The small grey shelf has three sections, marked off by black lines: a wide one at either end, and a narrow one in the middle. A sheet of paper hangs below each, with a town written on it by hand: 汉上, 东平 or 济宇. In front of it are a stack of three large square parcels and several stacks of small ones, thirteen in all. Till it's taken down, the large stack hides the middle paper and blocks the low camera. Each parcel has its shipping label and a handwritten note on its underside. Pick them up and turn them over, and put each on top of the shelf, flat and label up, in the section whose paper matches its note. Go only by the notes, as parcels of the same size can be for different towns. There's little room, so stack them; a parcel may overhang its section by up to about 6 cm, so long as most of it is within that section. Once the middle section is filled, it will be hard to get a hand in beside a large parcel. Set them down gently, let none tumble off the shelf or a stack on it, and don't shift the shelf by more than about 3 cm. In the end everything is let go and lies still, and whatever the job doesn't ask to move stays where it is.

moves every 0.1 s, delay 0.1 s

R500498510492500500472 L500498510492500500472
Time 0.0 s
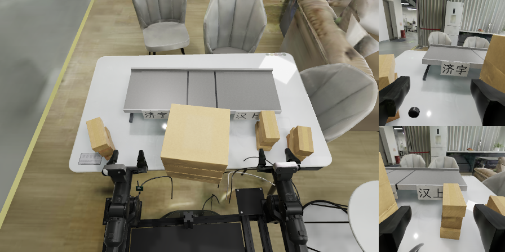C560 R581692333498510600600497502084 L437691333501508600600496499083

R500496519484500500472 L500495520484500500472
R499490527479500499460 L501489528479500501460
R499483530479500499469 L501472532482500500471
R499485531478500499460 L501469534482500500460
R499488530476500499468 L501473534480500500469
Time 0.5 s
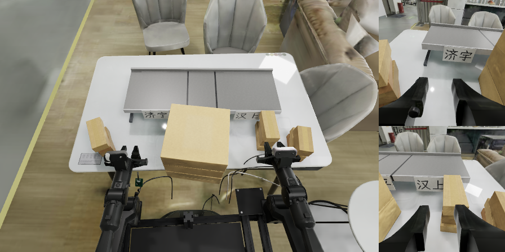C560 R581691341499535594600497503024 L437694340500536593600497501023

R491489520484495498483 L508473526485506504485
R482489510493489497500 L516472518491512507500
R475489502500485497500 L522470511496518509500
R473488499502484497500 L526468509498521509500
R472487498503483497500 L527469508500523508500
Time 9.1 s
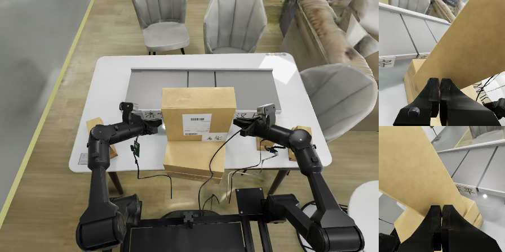C560 R541664350431542559572538558000 L470663351570547554572457445000

R503494509508498496500 L492499519508501506500
R503493510503500500500 L492499519503498502500
R502493509 L492499518503497502500
R502493509 L492499518503497501500
R501493508 L492499518503497501500
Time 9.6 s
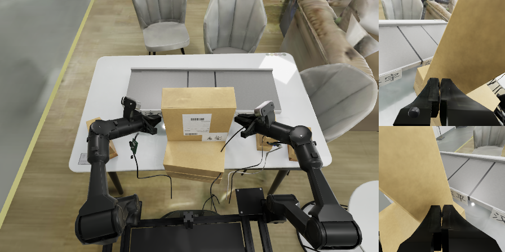C560 R542664353431542559572524565000 L470663355570547554570468436000

R500492506 L493498516502497501500
R499492502503500502500 L493498513502497501500
R498492500503500502500 L493499510502497501500
R498493499 L494500509502496501500
R499494499 L494499509502496502500
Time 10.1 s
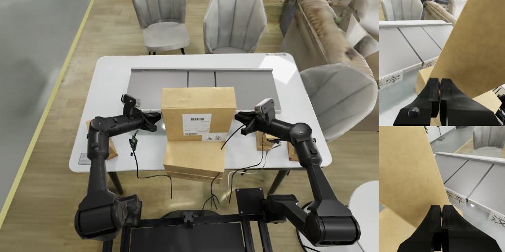C560 R543664355431541560572524566000 L469663357571547553570468436000

R499494499 L493499509502496502500
R499495499 L494499507502497501500
R500496499 L495501505
R500497499 L497501503
R500498499 L498501502
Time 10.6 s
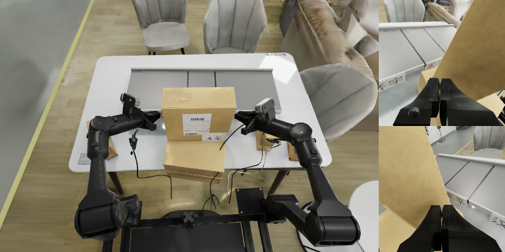C560 R542663356431540560571525566000 L468663358569547555571469437000

hold
hold
hold
hold
hold
hold
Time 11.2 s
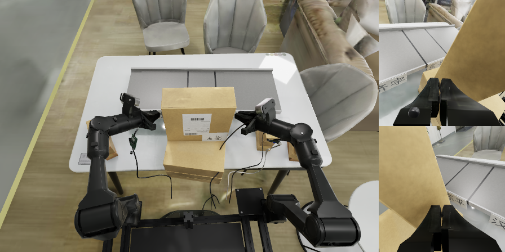C560 R543662355431539561571524566000 L468663359569547556572470437000

hold
R492501505499497500500 L506500498500497500500
R484501510499494500500 L510500496500494500500
R475500509499495500500 L520500496500495499500
R470499507 L527499496
R479492505497499504500 L520493498498498496500
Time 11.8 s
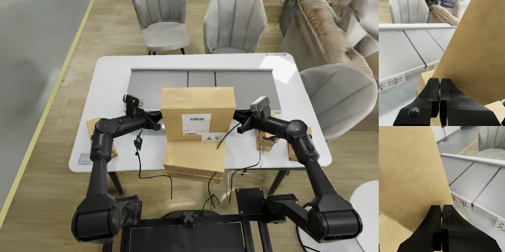C560 R538663358429540559570523568000 L471663360565546560575470441000

R483487500493497508500 L516487494494500491500
R483480494489493512500 L516481489489503484500
R482475491486492515500 L516474490487503480500
R479475495484492516500 L513471495486501478500
R477477499483493517500 L511471500486500477500
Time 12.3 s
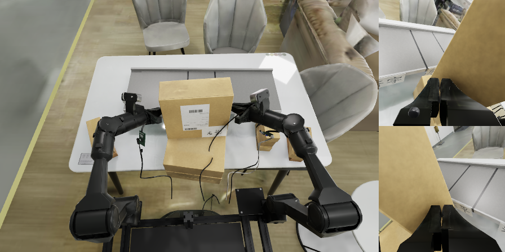C560 R537658363429538560571535561000 L470661363564545563577456453000

R473482505482495516500 L509475506485499478500
R470485510482497516500 L507478511485498478500
R467486513482498515500 L506481514485498479500
R466486515482499515500 L506482515485498479500
R467487516483499514500 L508483513486499480500
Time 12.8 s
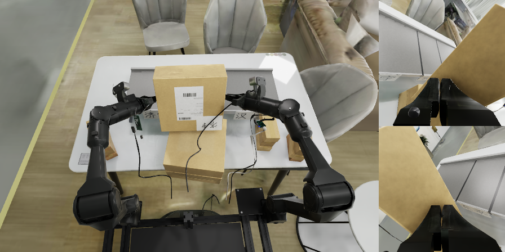C560 R532655372425537555564561547000 L464657373564541565568431477000

R467489515484500513500 L509483511486499481500
R466492513485500511500 L510486509487500482500
R466493511486500510500 L510487508488501484500
R465494509486500510500 L510489507489502485500
R465494508487500510500 L511490506489502486500
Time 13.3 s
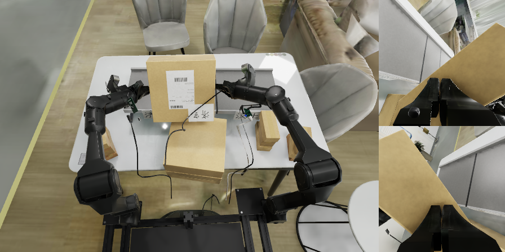C560 R524656384425538554557578524000 L457659385561541568553415504000

R465494507488500509500 L512490505489502486500
R465493506489500509500 L513490504489503487500
R465491506489501509500 L514489504490503488500
R465490506489501509500 L514489503490503488500
R465488506490501508500 L515490502490503489500
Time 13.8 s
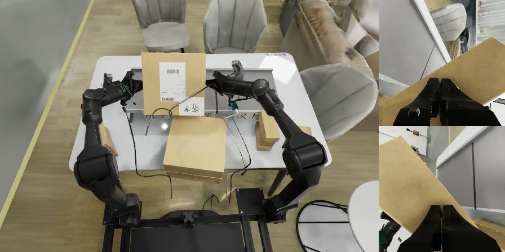C560 R517662393425541552550586503000 L450663394559542569537410524000

R465486505491501508500 L516490502490503489500
R465486504492502508500 L516491502490503490500
R465485503492502508500 L516491502490503490500
R466485502493503508500 L515493501490503492500
R466485500494504508500 L515494500491503492500
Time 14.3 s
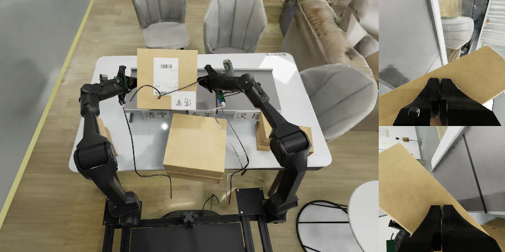C560 R509668402426546550542589480000 L443668403556546569518412543000

R466485500495504508500 L515494499491503493500
R466484500496505508500 L515493499491503493500
R467483500496505508500 L515492500491502493500
R467481501497505507500 L515491500491502493500
R468479501497505507500 L514491501492501494500
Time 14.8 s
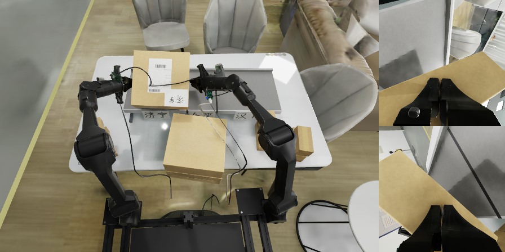C560 R500678409429550550530585457000 L434678411552553568503420560000

R468477501498505507500 L514490501492501494500
R468476501499506508500 L513489502492501494500
R467474501499506508500 L513488503492500494500
R468472502500506508500 L512487503492499494500
R469470502500506508500 L512486504493499495500
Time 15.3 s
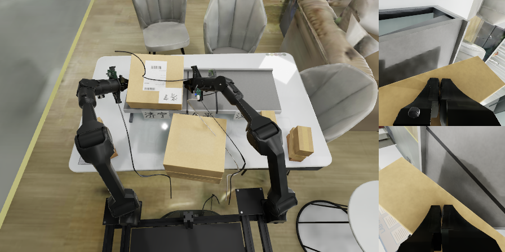C560 R492688416433554550518578440000 L427687417548559565489431571000

R473472499501504507500 L513488502494500495500
R477474497501503506500 L513491501494501496500
R484478495502502505500 L513495498495502497500
R489477494504501504500 L514495497496503498500
R491470494507500503500 L516489495499504499500
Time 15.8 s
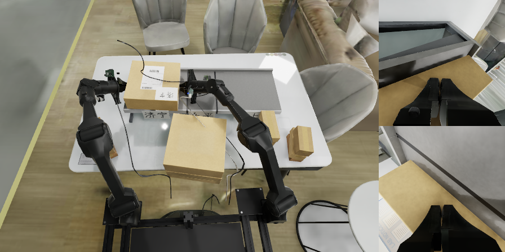C560 R488699419435559548508569428000 L422697421547565560479442579000

R494471495507500503500 L516486495500504500500
R496474496507500502500 L514488494500504500500
R497477496507500501500 L513489494500504500500
R498476497507499501500 L513488494500504500500
R498472499508500501500 L512485494501504501500
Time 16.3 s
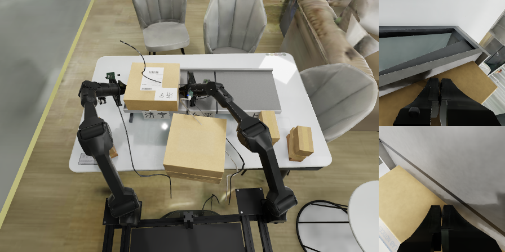C560 R487703418435560547506565424000 L421702421548566558477446581000

R499472500508500501500 L512484494501504501500
R500472500508500500500 L512480494502504501500
R503472499508499499500 L509479494502504501500
R506473499509499499500 L506479494502504502500
R508473499509499499500 L504479494502504502500
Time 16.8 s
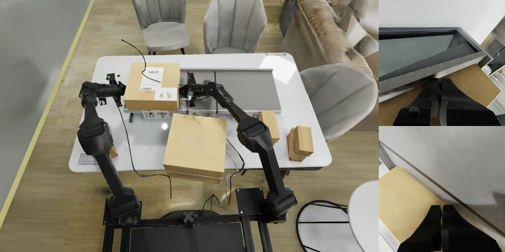C560 R487703418434558547504565424000 L421704421549566557476447582000

R507473499508499499500 L505479494502503502500
R507473499507499498500 L505479494502503502500
R507473499507500498500 L506479494502503503500
R506473499507500498500 L506479494502503503500
R506473499507500498500 L506479494502502503500
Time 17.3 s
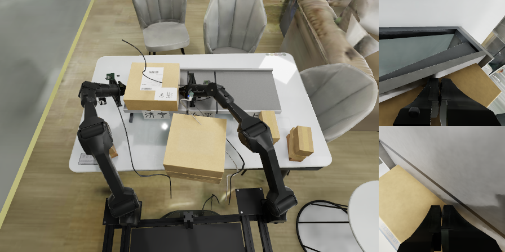C560 R487703418433557547504566425000 L421704422550566556477448582000

R507473500507500498500 L505479494502502503500
R506474501507500498500 L505481494502502503500
R504475502507500499500 L504482495502502502500
R501478502505500500500 L504487497
R500485502503500501500 L503493499
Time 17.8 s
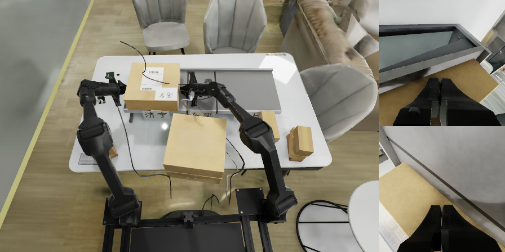C560 R489700417434558549506568427000 L422700420550566556479446582000

R500492502 L502497500
R500496501
R499497501
R499497501
R499498501
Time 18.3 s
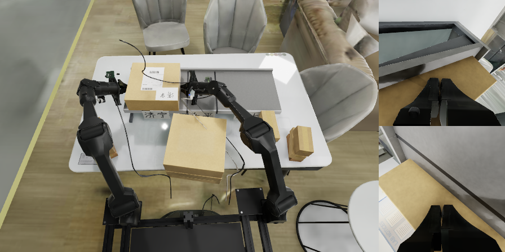C560 R489697418434557550506570429000 L422699420550566556480446582000

hold
hold
R500502500
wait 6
R506502499 L493500501
R512502499 L485500501
R524496494505497495500 L480493494505503505500
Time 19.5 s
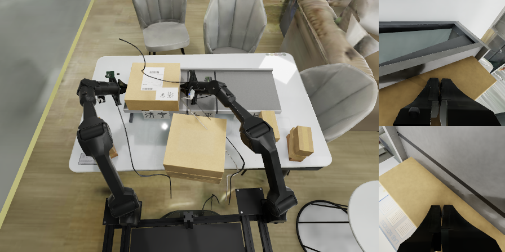C560 R489697417433556549506570428000 L423699420550566556480446582000

R535486491510495490500 L477488487509506509500
R533482492512494490500 L478488486509506510500
R534480490513494489500 L479484483511507512500
R535483486513492488500 L481483480512508513500
R531489487511493489500 L483487482510507511500
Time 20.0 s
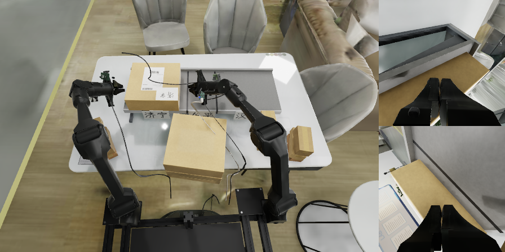C560 R499692413435558549518575436000 L417695416548566558491438578000

R532491485511493489500 L482486481511508513500
R533494481511492488500 L481485478512508514500
R526498485508494490500 L484490483510507511500
R527499483508493489500 L484489481510507512500
R529500479509492488500 L484490479511508514500
